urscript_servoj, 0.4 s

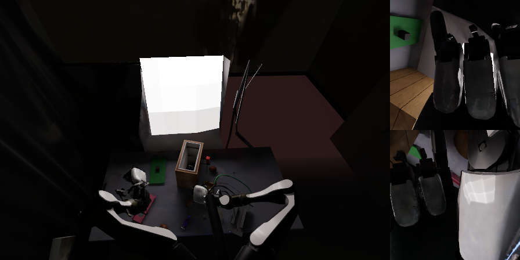R joints -37 -72 38 -111 -23 -4, 327 5 65, 25 -9 -96, -33 -94 0, 50, tips 16 108 75, 17 33 81, 19 75 9, 38 72 0, 53 70 -9. L joints 65 -21 28 -60 -62 132, 337 427 202, 22 35 -91, 97 -1 23, 64, tips 26 -118 71, 27 -29 75, 21 -77 4, 37 -74 -6, 52 -73 -17. Camera -126 69 1165, 67 -1 -74, 0 -100 1
servoj([-0.6410, -1.2516, 0.6576, -1.9346, -0.4021, -0.0688]) # right
rq_move(120) # right
set_thumb([0.016, 0.108, 0.075]) # right
set_index([0.017, 0.033, 0.081]) # right
set_middle([0.019, 0.075, 0.009]) # right
set_ring([0.038, 0.072, 0.000]) # right
set_little([0.053, 0.070, -0.009]) # right
servoj([1.1264, -0.3717, 0.4830, -1.0420, -1.0790, 2.3062]) # left
rq_move(82) # left
set_thumb([0.026, -0.118, 0.071]) # left
set_index([0.027, -0.029, 0.075]) # left
set_middle([0.021, -0.077, 0.004]) # left
set_ring([0.037, -0.074, -0.006]) # left
set_little([0.052, -0.073, -0.017]) # left

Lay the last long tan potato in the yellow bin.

servoj([-0.5006, -1.3703, 0.7703, -1.6140, -0.2804, 0.0802]) # right
rq_move(62) # right
set_thumb([0.015, 0.113, 0.075]) # right
set_index([0.016, 0.027, 0.082]) # right
rq_move(90) # left
